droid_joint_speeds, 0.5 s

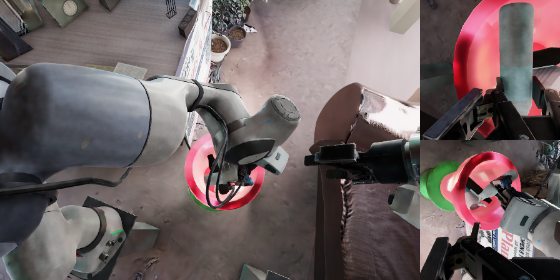R joints 26 -40 -24 -149 25 109 -9, 324 -190 541, -10 62 -78, -11 77 63, 88. L joints -36 11 -12 -127 -3 123 11, 303 -26 309, -25 16 -96, 82 56 -12, 37. Camera 124 -16 1041, 34 13 -93, 35 -94 0

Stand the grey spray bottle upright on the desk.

[0.00, 0.00, 0.00, 0.00, 0.00, 0.00, 0.00, 0.01, 0.23, -0.26, 0.11, -0.19, -0.05, 0.09, 0.28, 1.00]
